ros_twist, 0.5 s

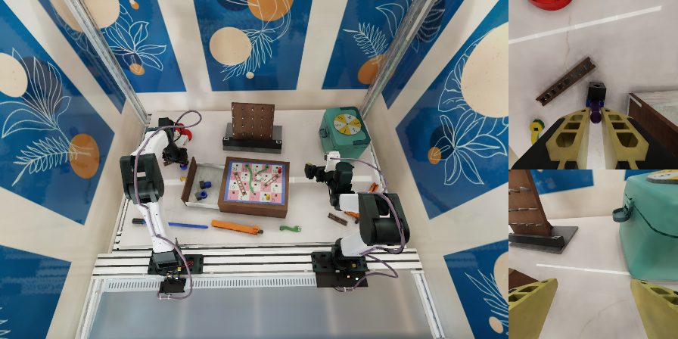R 380 -273 90, 88 20 -42, 16 -98 -13, 93. L 433 333 49, 15 -6 -99, -18 -98 3, 13. Camera -146 7 973, 50 0 -87, -2 -100 -1

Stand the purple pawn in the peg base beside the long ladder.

right_twist: {linear: {x: 0.000, y: 0.000, z: 0.000}, angular: {x: 0.00, y: 0.00, z: 0.00}}
right_gripper: {position: 0.093}
left_twist: {linear: {x: -0.003, y: -0.002, z: -0.015}, angular: {x: 0.00, y: 0.04, z: -0.01}}
left_gripper: {position: 0.000}
